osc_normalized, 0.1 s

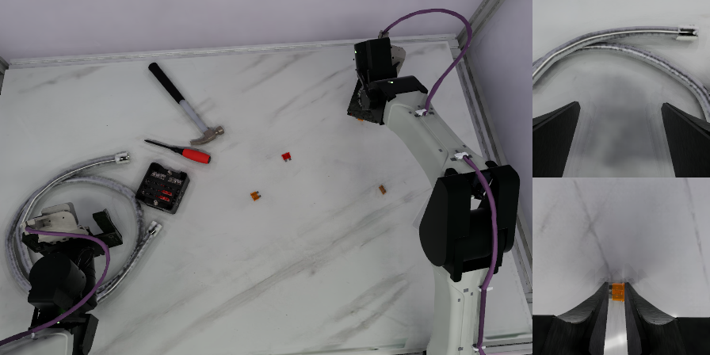R 563 -280 18, 53 -24 -81, -41 -91 1, 17. L 346 329 46, 94 23 -26, 22 -97 -8, 84. Camera 142 -10 763, 34 -4 -94, -8 -100 1

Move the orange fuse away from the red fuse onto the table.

[0.005, 0.001, 0.028, -0.005, -0.019, -0.004, 0.77, 0.000, 0.000, 0.000, 0.000, 0.000, 0.000, -1.00]
